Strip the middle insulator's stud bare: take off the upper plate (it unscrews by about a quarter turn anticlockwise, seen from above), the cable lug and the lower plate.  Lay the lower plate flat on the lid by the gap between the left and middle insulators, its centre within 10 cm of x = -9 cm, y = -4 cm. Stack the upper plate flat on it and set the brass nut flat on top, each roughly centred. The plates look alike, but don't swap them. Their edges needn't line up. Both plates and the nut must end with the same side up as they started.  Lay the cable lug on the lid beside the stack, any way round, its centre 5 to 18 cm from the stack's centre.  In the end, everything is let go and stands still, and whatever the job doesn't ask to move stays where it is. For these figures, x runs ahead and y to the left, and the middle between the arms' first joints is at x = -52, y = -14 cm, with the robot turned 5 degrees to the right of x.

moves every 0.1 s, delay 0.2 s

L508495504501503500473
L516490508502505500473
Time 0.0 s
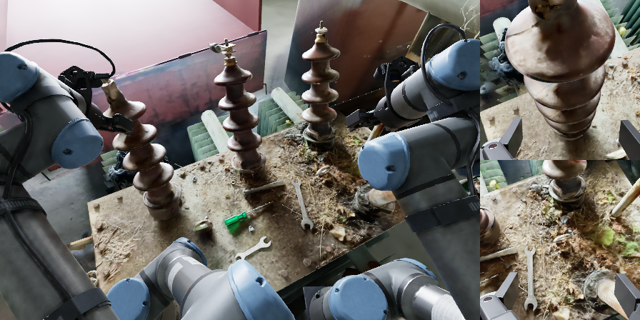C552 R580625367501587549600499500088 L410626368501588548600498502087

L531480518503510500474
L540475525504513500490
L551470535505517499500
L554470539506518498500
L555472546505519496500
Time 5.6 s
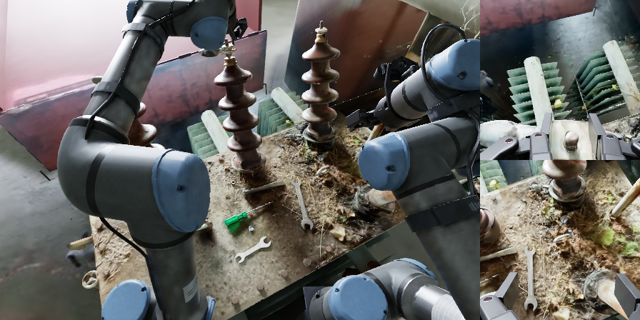C552 R580625367501587549600499500088 L485607451498583556598491518036

L499502499498492502490
L500502499499496501490
hold
hold
hold
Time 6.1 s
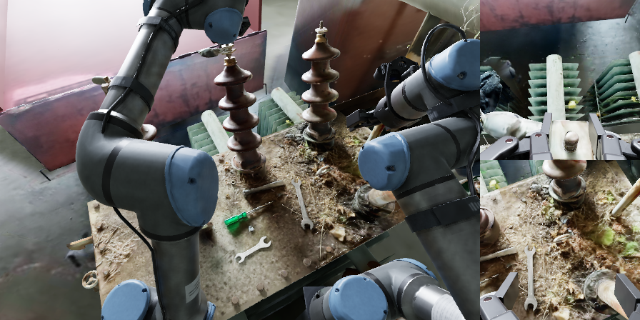C552 R580625367501587549600499500088 L484607451484584553594496535036

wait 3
L500498501
L499495502
L499491503
L498490503
L498490503
L498490503
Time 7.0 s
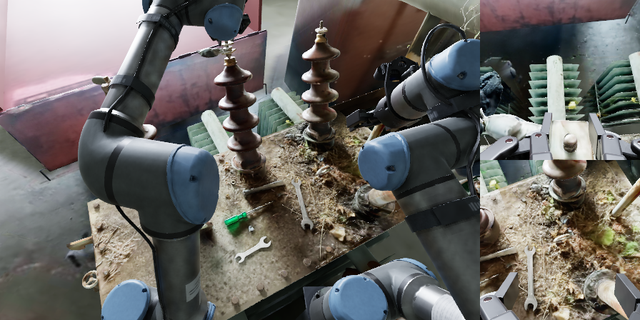C552 R580625367501587549600499500088 L484604452484584552594496535036

R494497507500497500473 L497486504
R487495513501494500473 L496481506
R474490527501488501473 L489482491
R466487535502484501489 L482487476500500501490
R457483546502480502500 L473498452501500502490
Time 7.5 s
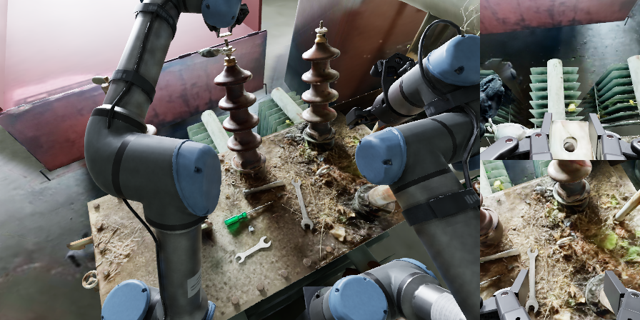C552 R577624370499587549600499505066 L483598453484584552594496535036

R453482549503478501500 L470504441502500502490
R450482551502477502500 L467511432502500502490
R449482551502477502500 L467510432502501502490
R448483550501477503500 L467512433502501502490
R448483549501478503500 L467512433502500502490
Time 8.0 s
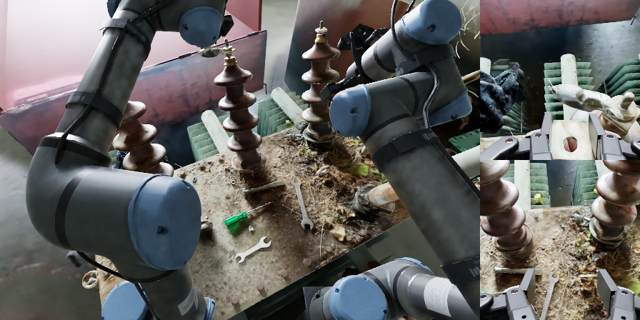C552 R558616391481585549593500536060 L470598432482582554594498535036

R447484548500478503500 L468515433502500502490
R446485547499478504500 L468517433
R444486546498477504500 L469522434502500502490
R444487545498478505500 L469523435
R443488544498479505500 L471527436502500502490
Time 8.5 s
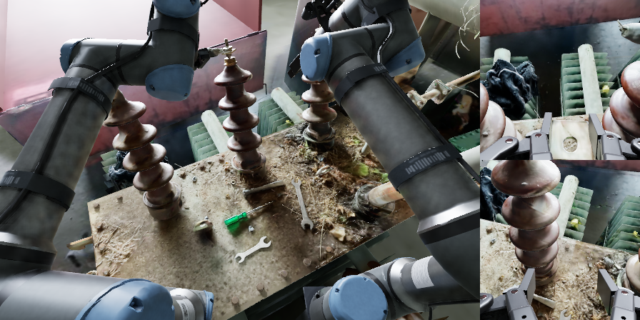C552 R535608413461583539575505566060 L455605402480580556594499534036

R442489543497479505500 L470529437502501501490
R440489542496478505500 L472533438
R440490542495478505500 L472534439502500501490
R443492538495480506500 L475535444
R448494534494483505500 L477534449502500501490
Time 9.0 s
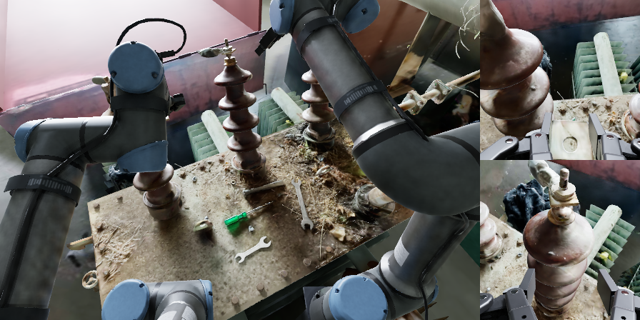C552 R510602433444580519549513586060 L440618374479578559594500534036

R461496525495487504500 L483527462
R470498519497490503500 L488521471
R485501509499495502500 L494510486
R492501504 L497505494
hold
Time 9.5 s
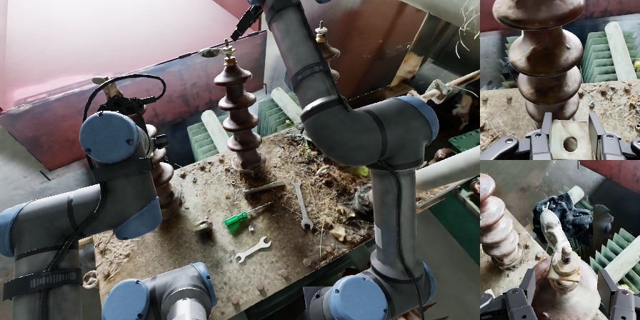C552 R492599446436577501527521594060 L432630356478577560594500534036

hold
hold
hold
R494505500499500500490
R488510500499500500490
R483517500500500500491
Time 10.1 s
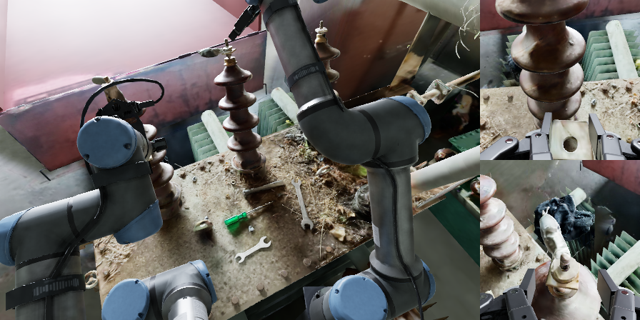C552 R491600447436577500526522594060 L431631355478577560594500534036

R483519500
R488515498
R493513498
R498507498500500500460
R500503499500500500460
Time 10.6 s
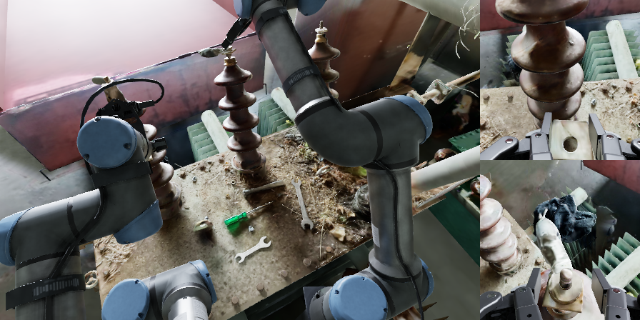C552 R485607447436577500526522594051 L431631355478577560594500534036

R500499499500500500460
R500500500500500500466
R500500500500500500467
R500500500500500500467
R500500500500500501490
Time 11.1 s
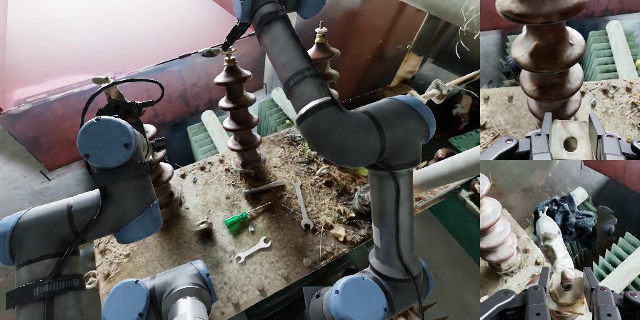C552 R484608447436577500526522594034 L431631355478577560594500534036

R500499500500501503490
R500497501500502503490
R500496501500503502490
R500494502500503500490
R499494502501503499490
R499494502501503499490
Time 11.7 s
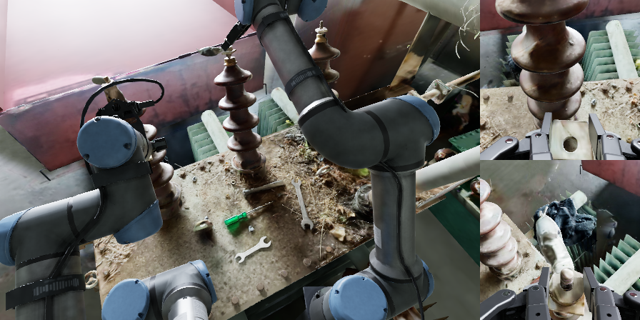C552 R484607447434575502528523593034 L431631355478577560594500534036

R499496502501503499490
R499494502501503500490
R499494502501503499490
R499493502501503499490
R499493502501503499490
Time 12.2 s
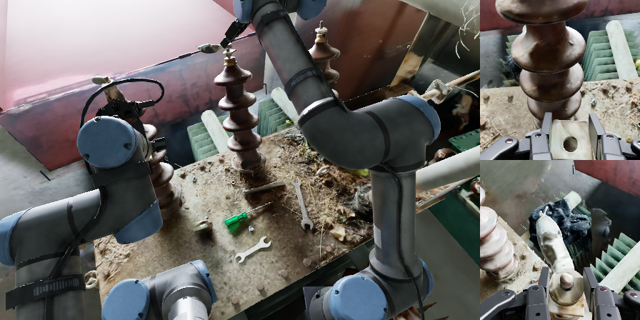C552 R484605448435576505533522592034 L431631355478577560594500534036

R499494502501503499490
R499494502501503499490
R499493502501503500490
R499493502501503500490
R499494502501504500490
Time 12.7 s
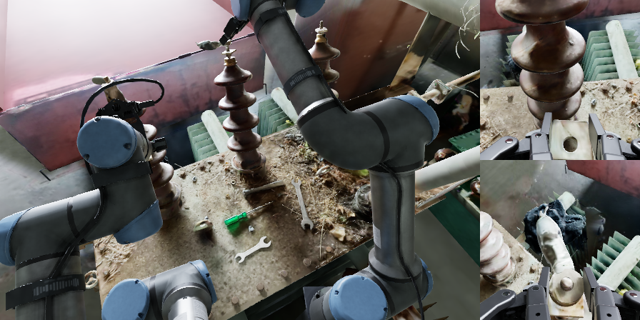C552 R484603448437577509537521590034 L431631355478577560594500534036

R500494502501504499490
R499494502501503499490
R499494501501503499490
R499495502501503499490
R500495502501503499490
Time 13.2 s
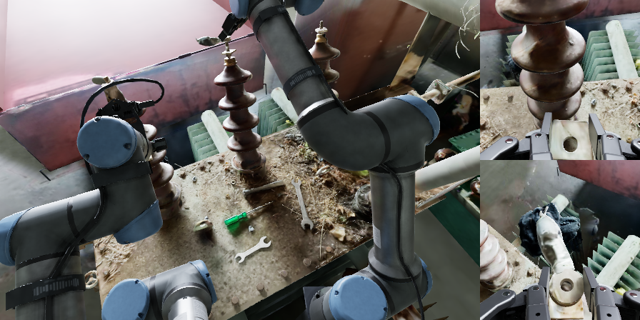C552 R483600449438577513542519589034 L431631355478577560594500534036

R499488503
R498484504
R494483489502501500490
R491487473504501501490
R489495447508501501490
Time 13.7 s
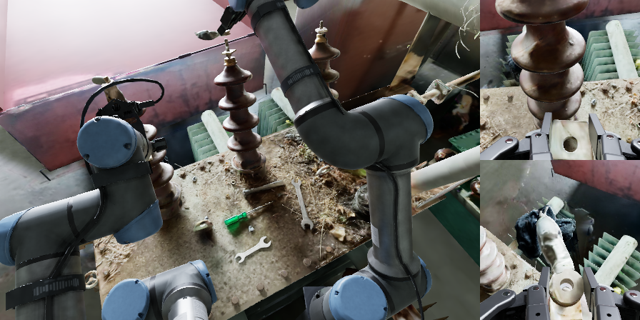C552 R483595450439578516545518587034 L431631355478577560594500534036

R488496435511501502490
R488507425511502502490
R488511427511502503490
R488529435509502503490
R488542443508502503490
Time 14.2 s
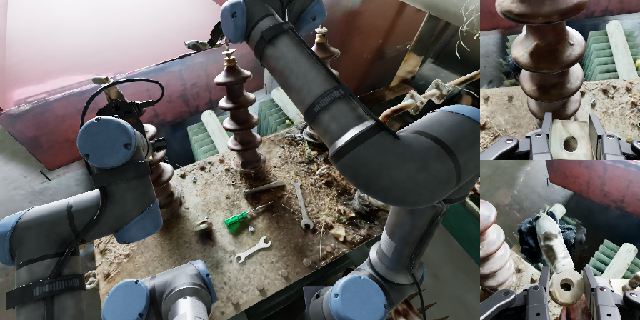C552 R477595426438574527547507588034 L431631355478577560594500534036

R491559459505502503490
R493566469504502503490
R494572480502502503490
R494573482502502503490
R494573484501502503490
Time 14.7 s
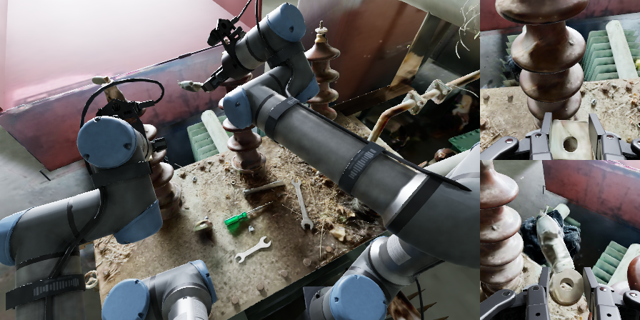C552 R471618405436568536549501587034 L431631355478577560594500534036

R494574484501502503490
R494574485501502503490
R494575485501502503490
R494575484501502503490
R494576484501503503490
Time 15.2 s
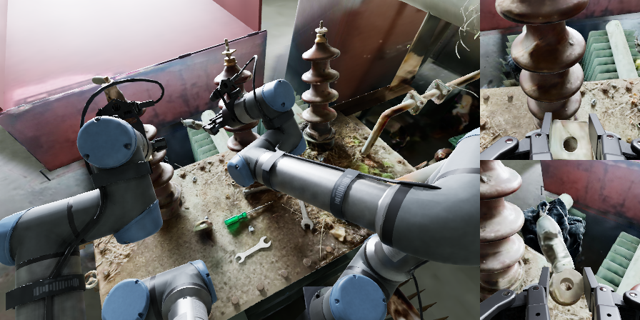C552 R468651398434564539552501585034 L431631355478577560594500534036

R494576484501503503490
R494576484501503503490
R494576484501502503490
R495576484501502503490
R495571485501502502490
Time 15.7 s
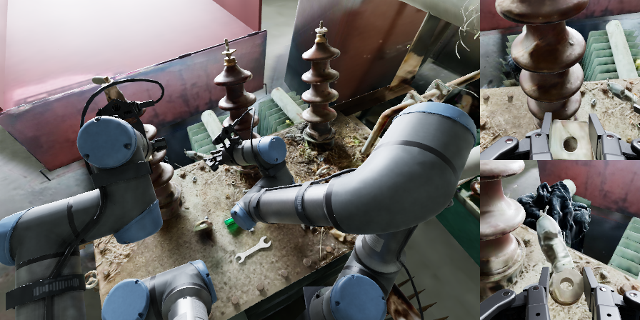C552 R465685391433560543555502583034 L431631355478577560594500534036

R495566486501502502490
R496550490
R498539492500501502490
R500519496
R500509498
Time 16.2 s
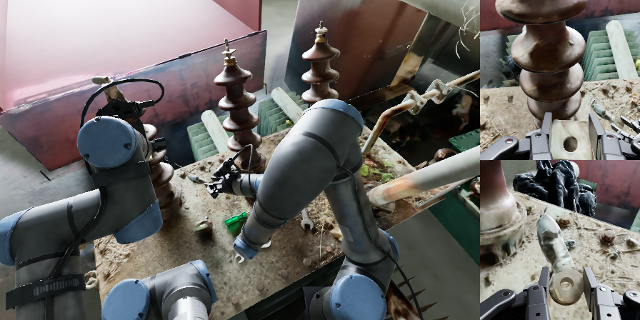C552 R463713385432557546557503582034 L431631355478577560594500534036

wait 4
R498506501
R495513502
R492522502
R491524502
R494521501
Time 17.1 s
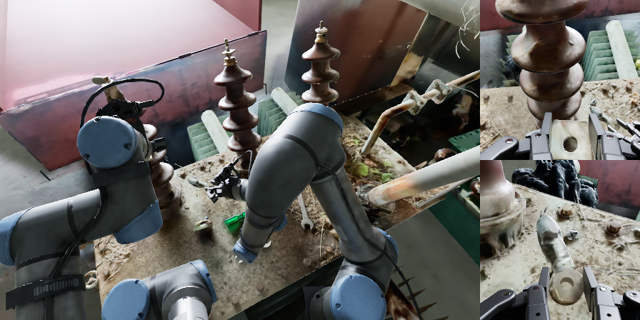C552 R462719385431556546558503582034 L431631355478577560594500534036

R498515500
R500508499500500499517
R500505500500500499517
R500502500500500500517
R500500500500500500512
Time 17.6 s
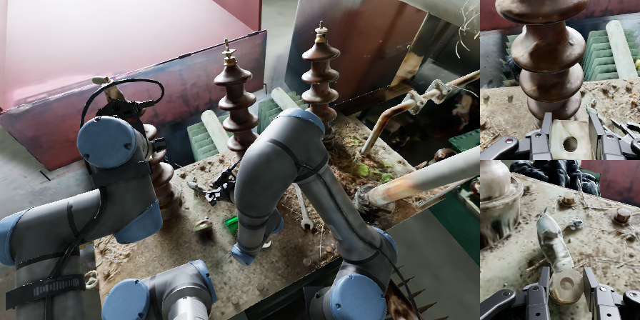C552 R460726385432556546558503582036 L431631355478577560594500534036

hold
hold
hold
hold
R503491498
